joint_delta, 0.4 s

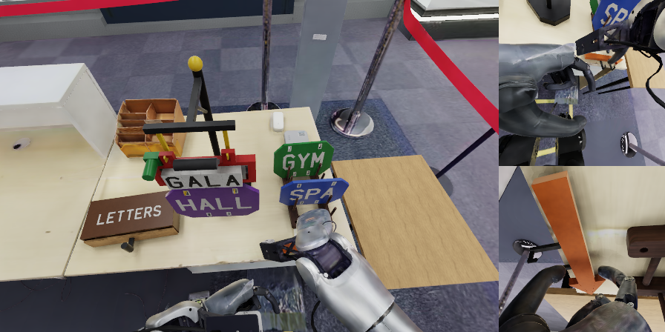R joints -26 -2 37 -68 73 50 32, 401 -197 22, -16 -49 -85, 99 -13 -11, 40, tips 72 93 130, 61 142 130, 38 110 68, 21 117 74, -1 120 70. L joints -22 10 -69 -80 2 -2 0, 225 -60 103, -48 -76 -43, -88 44 21, 48, tips 55 -87 138, 44 -152 138, 17 -115 74, -1 -124 83, -22 -128 77. Camera 227 -36 638, 58 0 -82, -4 -100 -3

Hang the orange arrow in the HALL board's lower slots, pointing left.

R502502504530503465494460t500515492i499496499 L500500500500500500500504t500500500i500501500r500500500l500500500
